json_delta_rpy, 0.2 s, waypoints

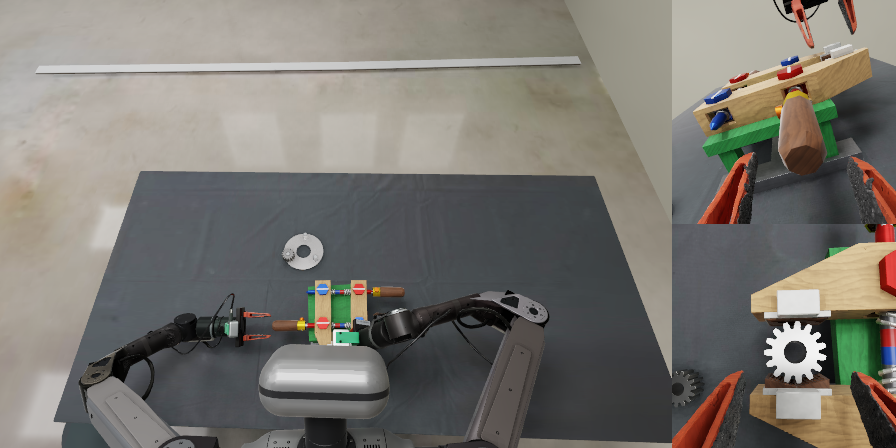R 272 -47 160, 0 50 -87, 100 -1 0, 57. L 347 192 110, -1 -100 2, -94 0 -34, 49. Camera 52 -24 1212, 50 1 -87, -1 -100 -2

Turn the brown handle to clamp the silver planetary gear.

{"right": {"position": {"x": -0.6, "y": -3.2, "z": 5.2}, "rotation": {"roll": 0.0, "pitch": 0.1, "yaw": -0.9}}, "left": {"position": {"x": 0.0, "y": 6.9, "z": -2.0}, "rotation": {"roll": 0.6, "pitch": 0.3, "yaw": 0.3}, "grip": 0.50}}
